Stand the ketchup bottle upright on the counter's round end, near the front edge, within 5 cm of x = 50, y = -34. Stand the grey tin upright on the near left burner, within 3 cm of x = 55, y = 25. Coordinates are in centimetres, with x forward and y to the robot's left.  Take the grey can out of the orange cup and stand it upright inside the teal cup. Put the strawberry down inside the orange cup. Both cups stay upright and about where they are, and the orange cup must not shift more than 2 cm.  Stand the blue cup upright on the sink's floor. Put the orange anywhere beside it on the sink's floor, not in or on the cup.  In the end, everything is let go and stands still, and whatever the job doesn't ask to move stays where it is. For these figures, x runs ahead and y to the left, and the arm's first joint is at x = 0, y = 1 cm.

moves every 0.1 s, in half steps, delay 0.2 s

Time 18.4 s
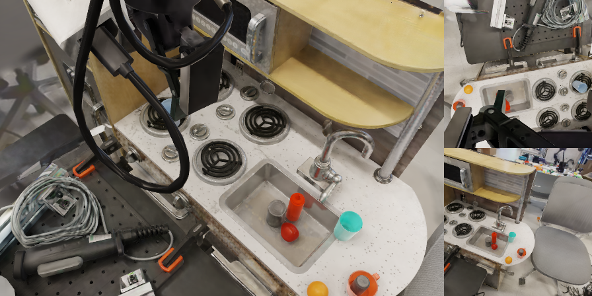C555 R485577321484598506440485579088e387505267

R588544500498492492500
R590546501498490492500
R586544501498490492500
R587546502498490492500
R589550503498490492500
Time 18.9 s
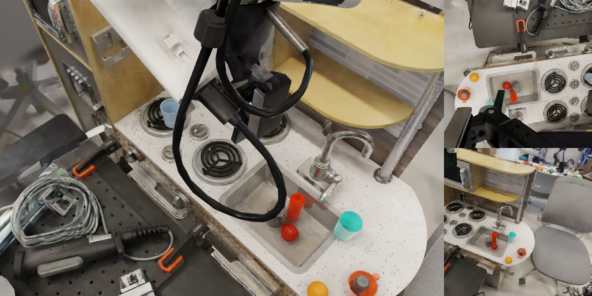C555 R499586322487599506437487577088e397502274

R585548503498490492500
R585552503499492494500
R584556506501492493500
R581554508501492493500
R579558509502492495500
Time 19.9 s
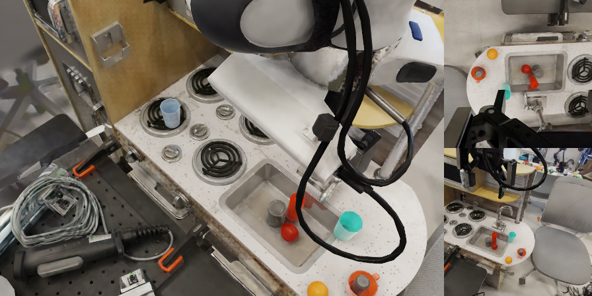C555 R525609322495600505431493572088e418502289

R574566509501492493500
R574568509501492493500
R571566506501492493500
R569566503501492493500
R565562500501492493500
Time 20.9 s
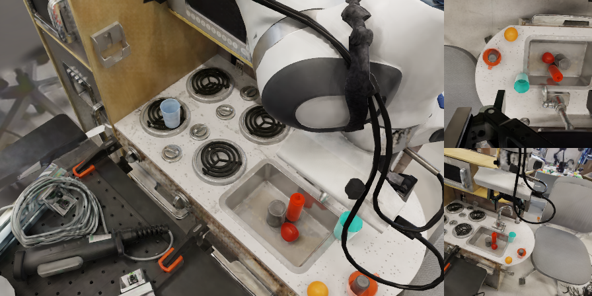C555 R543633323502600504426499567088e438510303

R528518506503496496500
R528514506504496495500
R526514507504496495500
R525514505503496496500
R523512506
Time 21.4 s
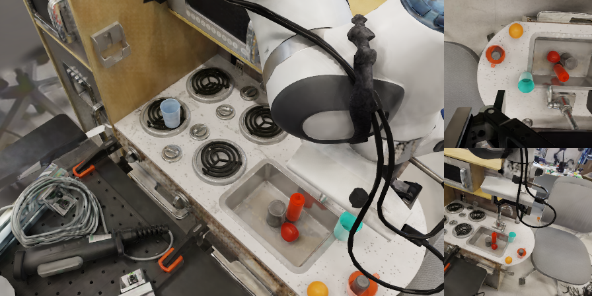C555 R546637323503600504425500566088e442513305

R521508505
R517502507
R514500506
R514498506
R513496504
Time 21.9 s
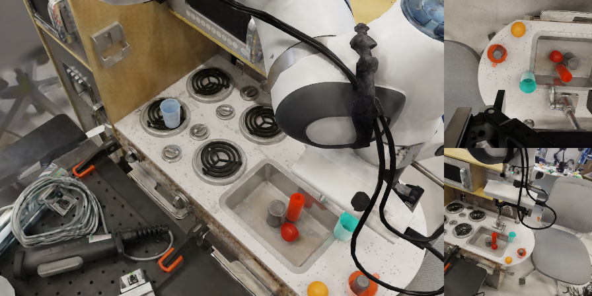C555 R547639323503600503425500566088e443514306

R511498503
R507500501
hold
hold
hold
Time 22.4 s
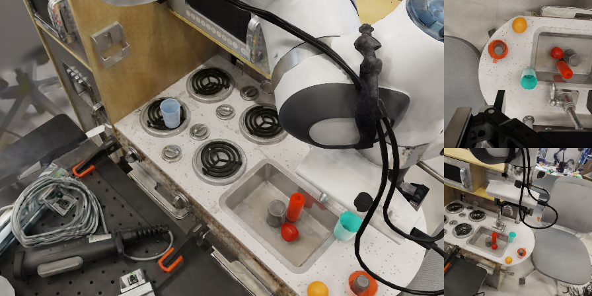C555 R549638323504600505424500565088e444514306

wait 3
R520504487
R543510475502498499500
R560530464
R567552461502498499500
R561560466502496499500
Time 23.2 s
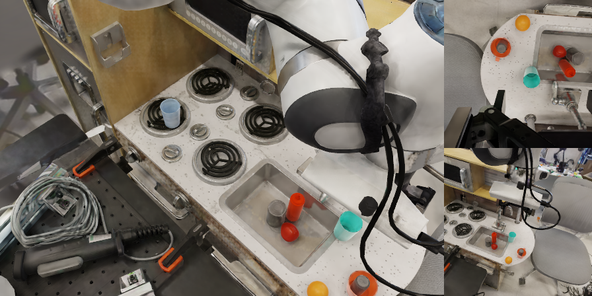C555 R553639321505600506424500565088e447516306

R552576475
R547584482
R541582488502496499500
R536586491501496497464
R532590492503496496464
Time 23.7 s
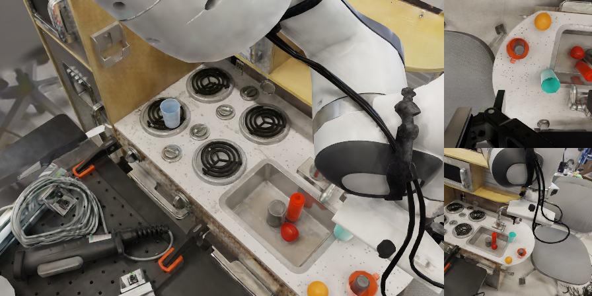C555 R562652315505600507423499564088e457525307

R526586493503496496467
R522588495504496498476
R519590497502496499486
R517584498501496497495
R516582501
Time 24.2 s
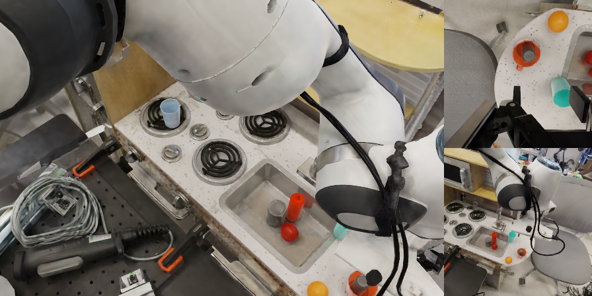C555 R565669313506599509422499562051e466534307

R514574502501496497500
R513562503
R512550501
R510530502
R510524502503498496500
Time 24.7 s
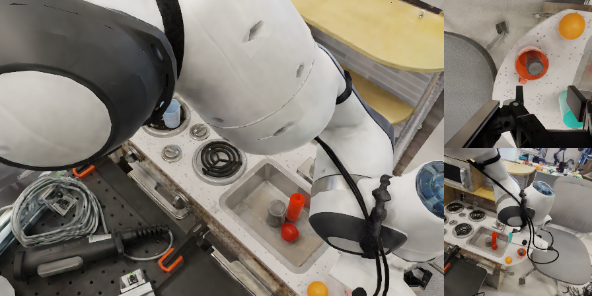C555 R566683313507599510421500561052e472543307

R509520504
R506520503
R504520503
R504520503
R504520503
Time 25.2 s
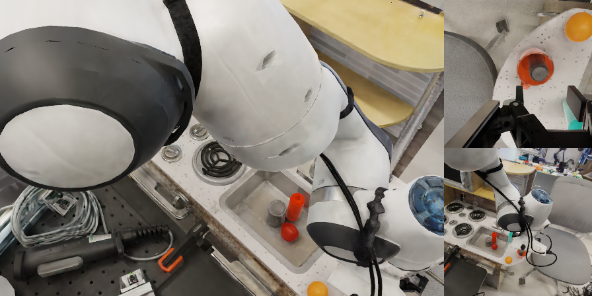C555 R567688313508599511421500561052e474547306

R504520503
R504514503
R504508503
R504502503
R504498503
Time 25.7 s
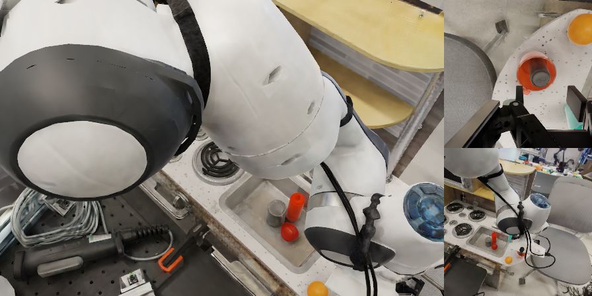C555 R567691313508599511421500561052e475549306

hold
hold
hold
hold
hold
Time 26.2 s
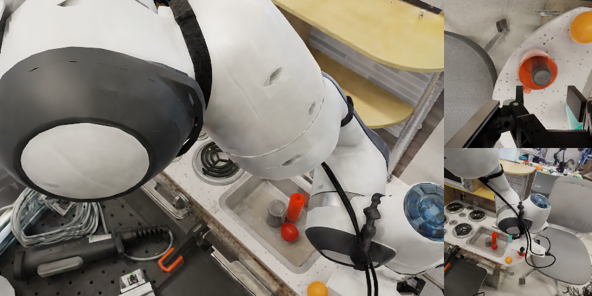C555 R568691313508599511420500560052e476550306

R504518503
R510534506500498500500
R512536505
R511542503
R509540500
R507536501
R507526501
R507520501
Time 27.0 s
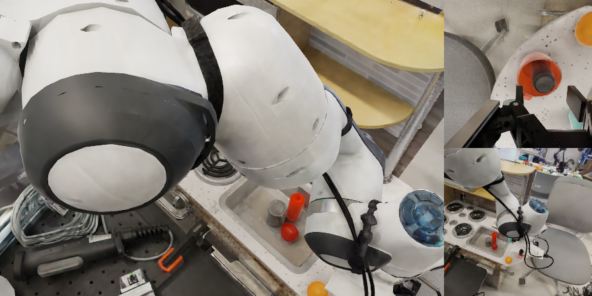C555 R568698314508599511420500560052e478554306

R507518501
R505518502
R497514499
R492510497
R492504497
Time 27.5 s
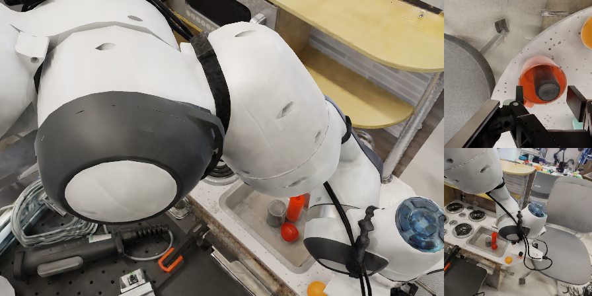C555 R568701314508599511420500560052e479557306

R493500499
R493500499
R493498499
R493498499
R493498499
R493498499
R493498499
R495498498
R496496500
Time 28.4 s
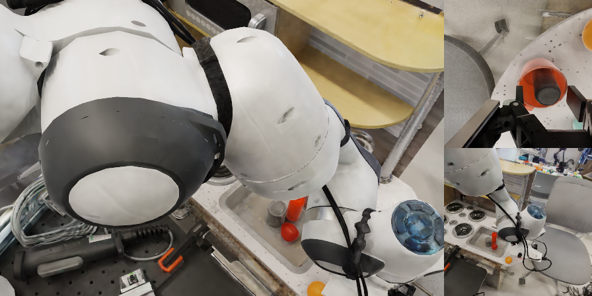C555 R568702314508599511420500560052e479558306

R497496499
R498496501
R498494501
R498494501
R498494501501500502460
R498496501501500502460
R497498499501500502460
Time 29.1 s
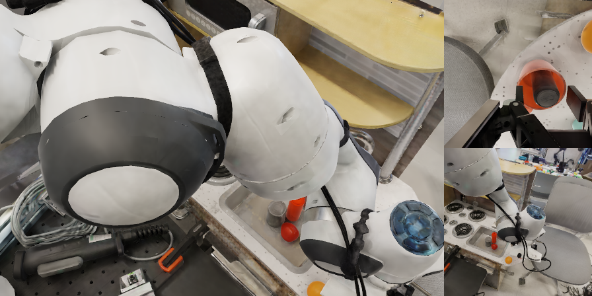C555 R568702314508599511420500560049e479558306

R497500499501500502462
R497500499501500502471
R498500501501500502474
R498500501501500502474
R498500501501500502474
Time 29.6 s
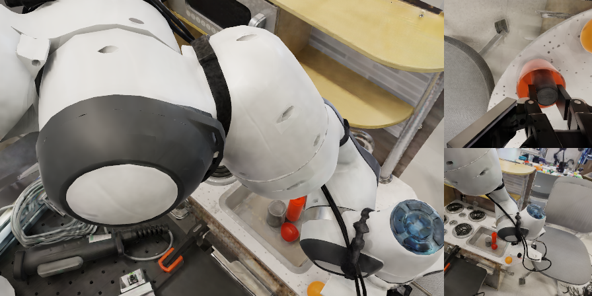C555 R568702314508599511420500560027e479557306

hold
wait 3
R497476499
R493450499500498500490
R492416511500488500490
R490388521498480501490
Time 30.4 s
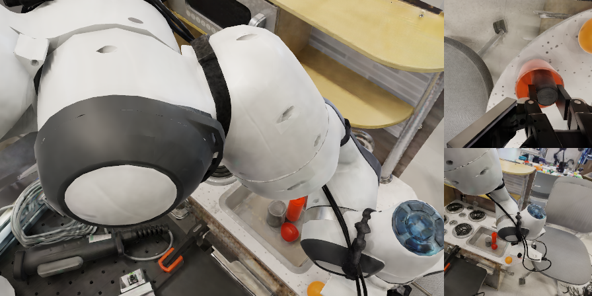C555 R567700314508599512420499560027e478555305

R489386548497472499490
R488394572496470500490
R487426588496470500490
R489454591496472500490
R492478581495476498490
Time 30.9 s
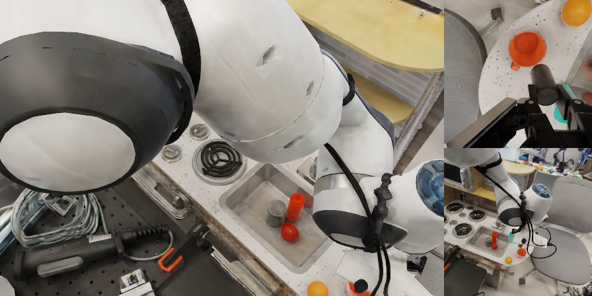C555 R568681324506599515412498547027e473545306

R497494564495480498490
R502502551495484498490
R508504541495486498490
R511504535495488498490
R514504527495492498490
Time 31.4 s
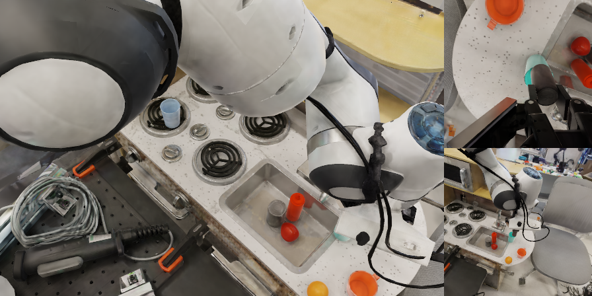C555 R565677338504599515407498536027e470542311

R515512521495492498490
R515518517495494498490
R517524516495494498490
R519528515496494497490
R520532517496492497490
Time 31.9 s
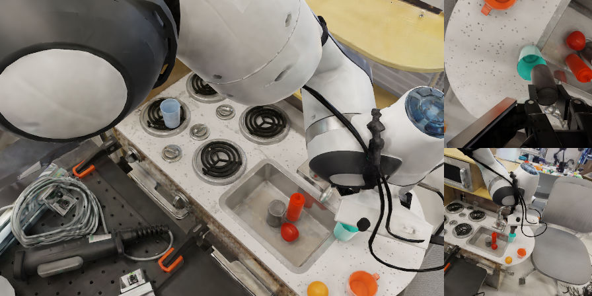C555 R564676342503599515405498532027e470542312

R521530514496494497490
R521526510496496497490
R522522504496498497490
R522518502496498497490
R522516502496498497490
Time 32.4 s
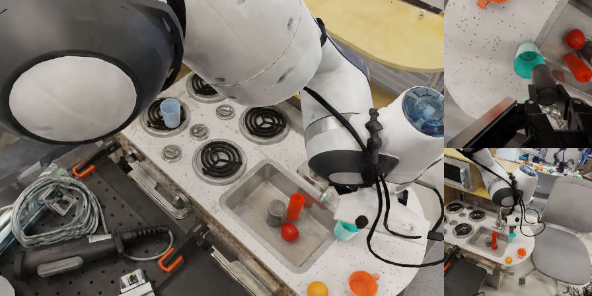C555 R564679344502599515404498530027e471544313

R522516502
R519516502
R513514500
R506508499
R504502498
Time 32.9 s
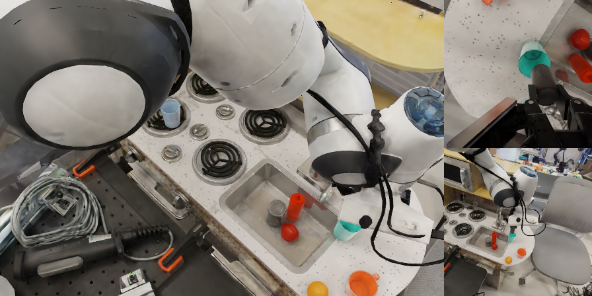C555 R566680344503599515404499528027e472546313

R501496497
R499494498
R496496497
R495496498
R496496500
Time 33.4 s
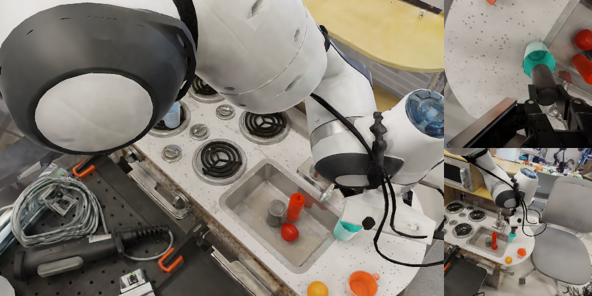C555 R567681344504599514404499528027e472547313

R494496501
R496496500
R496496500
R496496497
R496496497
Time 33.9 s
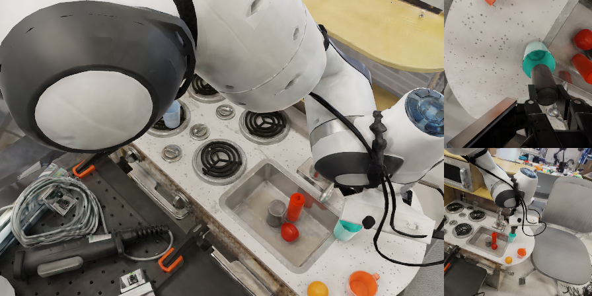C555 R567681344503599514404499529027e472547314

R496496497
R496496500
R496498500
R496498500
R496498500
R504512503
R513526507
R513546507
R514562506
R515564508
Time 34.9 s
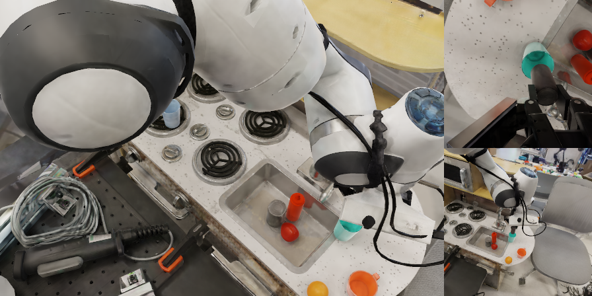C555 R566681344503599514404499529027e472548314

R521564510
R526558511
R530550514501500493490
R530542514501500493490
R529538512503500492490
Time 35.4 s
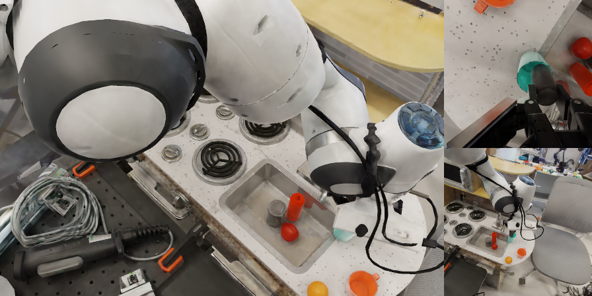C555 R565689343501599512404497529027e474552314

R529538512503500494490
R528536510503502494490
R521532510503502494490
R515528508503502494490
R515522508503502494490
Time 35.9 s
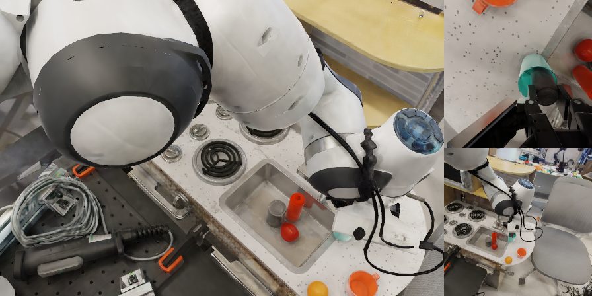C555 R565692343501599512404498528027e475554315

R515520508503502494490
R515518508503502494490
R515518508503502494490
R515518508
R514520506
R512518505
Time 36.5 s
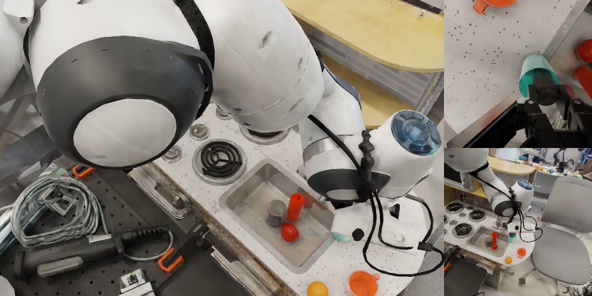C555 R565693344502599512404499528027e475555315

R509514504
R510508502
R511500503
R509496504
R505496504
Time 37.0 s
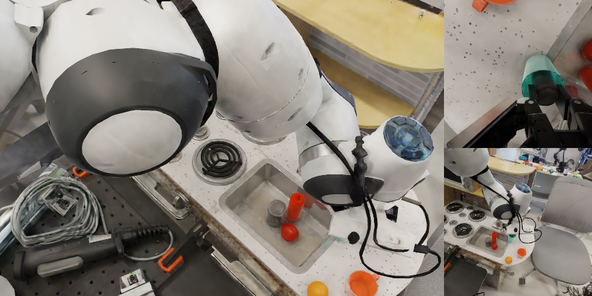C555 R566696344504599513404500529027e476557315

hold
R496502502
R496502500
R496502500
hold
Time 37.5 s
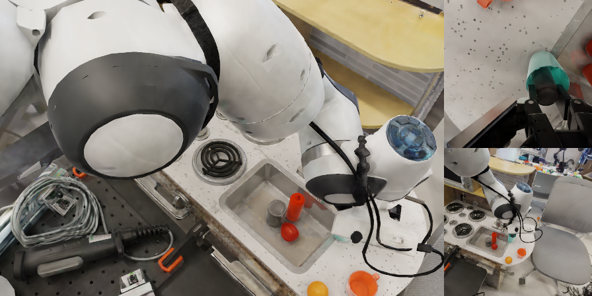C555 R567695345505599513404501529027e476557315

hold
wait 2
R497498499499498503522
R499498498499498503522
R499498498500498500522
R501498497500498500513
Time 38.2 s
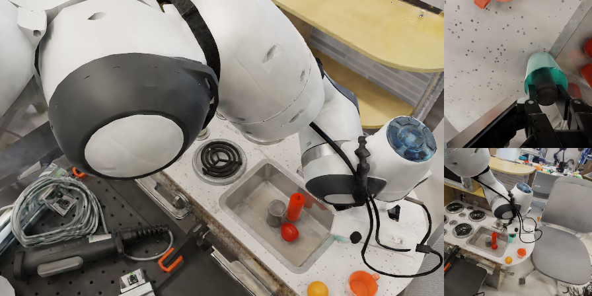C555 R567695345504599513404499529035e476557315

R500500496500498500505
hold
hold
hold
hold
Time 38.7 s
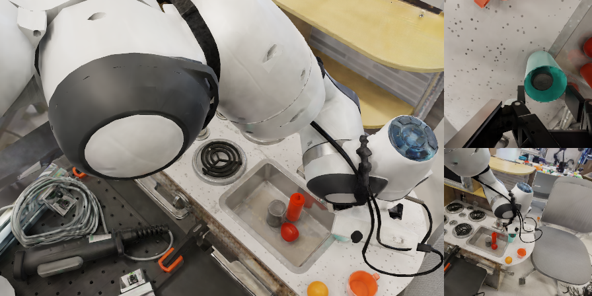C555 R567695345504599513404500529049e476557314

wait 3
R484480495498498501500
R467460488497494499500
R437460483497484499500
R410462479496476500500
R405468482495474498500
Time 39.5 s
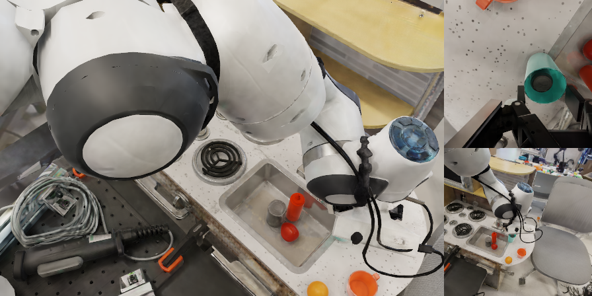C555 R565694344503599513403499526049e475555314

R395478489496470497518
R391484493495464496518
R395486498495464496515
R408494509494464497506
R425498516495464496500
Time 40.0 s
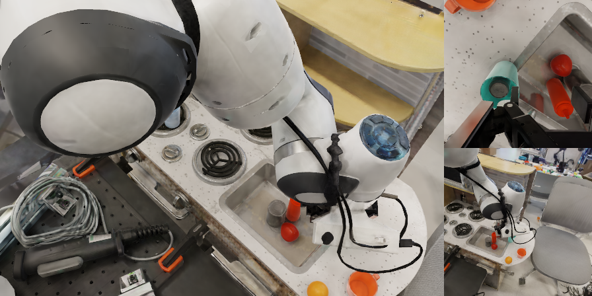C555 R549693342499599512400498507068e472547313

R443500520495468496500
R457500518495472496500
R475502517497478495500
R489504514497484495500
R498506514497486495500
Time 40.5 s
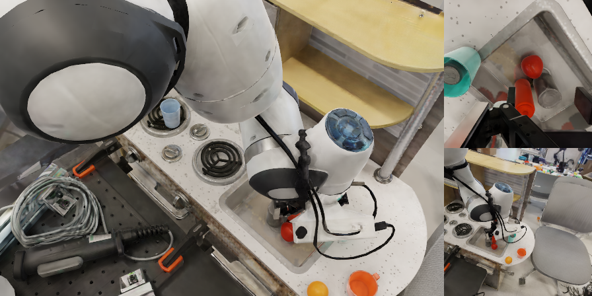C555 R539696346496599510401497488067e470544314

R503510514497488495500
R506514515497490495500
R509516518497490495500
R512518519499490494500
R513516516500492496500
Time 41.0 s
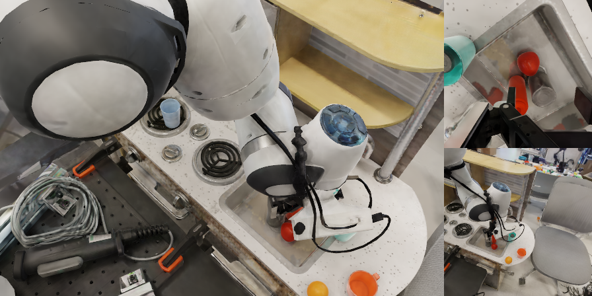C555 R538697348496600509402497482067e470545315

R511512512500494496500
R512508510500496496500
R509504509
R508502507
R508502507
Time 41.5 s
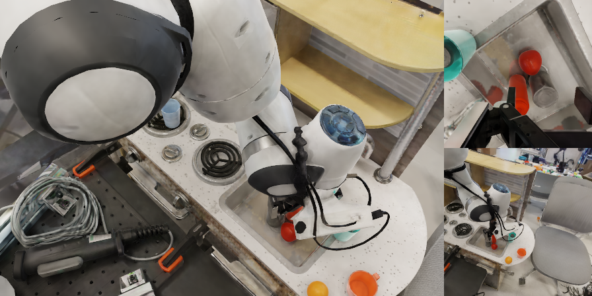C555 R538699349496600509402498480067e471546315

R507502505
R506504503
R504502503
hold
hold
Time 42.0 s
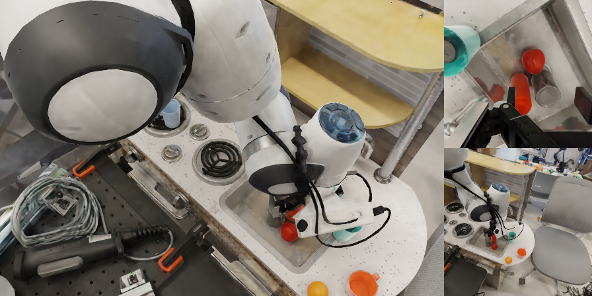C555 R539699350497600508403499477067e471547316

hold
hold
hold
hold
hold
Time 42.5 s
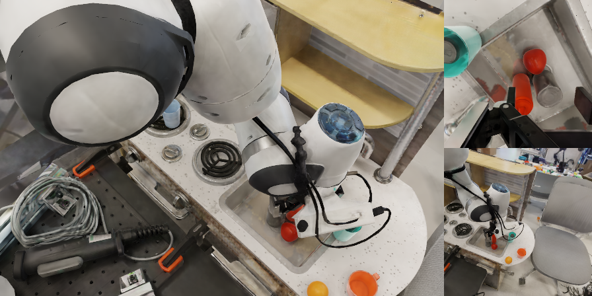C555 R540699350498600509402500478067e472548316

hold
R505522502
R511542503
R511572503
R511594503
R508584503
R508584503
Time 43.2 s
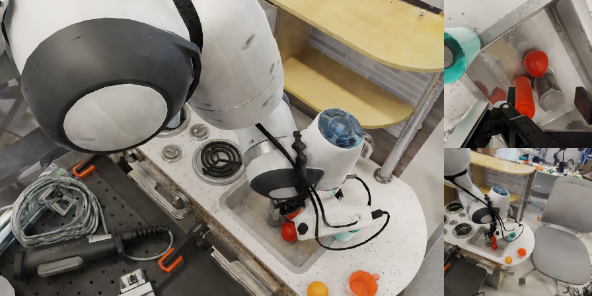C555 R540705350497600508402499479067e473552316

R509576504
R512562505
R511556503
R509548504
R508542503
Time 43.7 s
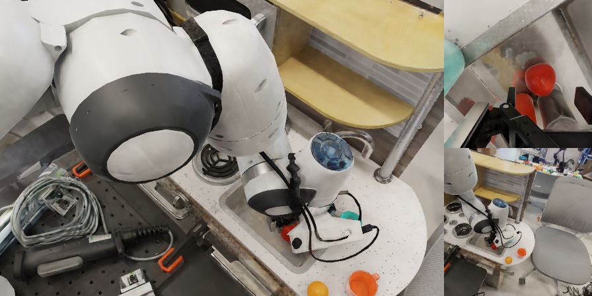C555 R540718350497600508402499479067e477563317

R508532503
R508528503
R505524502
R505524502
R503522501
